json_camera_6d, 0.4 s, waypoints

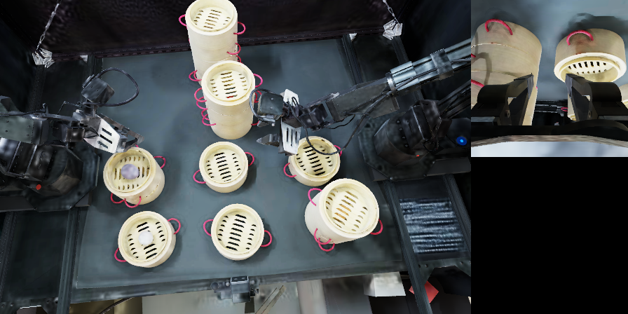R 64 -63 737, -64 16 75, -9 96 -28, 37. L -259 -59 719, 48 -6 87, -80 -43 42, 51. Camera 778, -2 -37 -93
{"right": {"position": [0.064, -0.063, 0.737], "rotation": [0.760, 0.248, 0.600, -0.088, 0.955, -0.282], "gripper": 0.037}, "left": {"position": [-0.259, -0.059, 0.719], "rotation": [-0.350, 0.903, 0.249, -0.804, -0.426, 0.415], "gripper": 0.051}}

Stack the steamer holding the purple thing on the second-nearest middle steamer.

{"right": {"position": [0.057, -0.023, 0.780], "rotation": [0.637, 0.098, 0.765, 0.273, 0.899, -0.342], "gripper": 0.038}, "left": {"position": [-0.314, 0.010, 0.693], "rotation": [-0.005, 0.958, -0.286, -0.978, 0.055, 0.201], "gripper": 0.050}}
